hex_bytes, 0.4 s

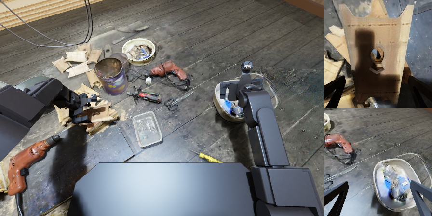R 299 466 383, 9 55 83, 99 -17 0, 99. L -372 640 341, 21 98 6, 28 0 -96, 99. Base. Camera 769, 0 87 50, 100 0 0

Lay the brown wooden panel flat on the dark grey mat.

8008008008008008000237E18008677FD8037FE012800800800
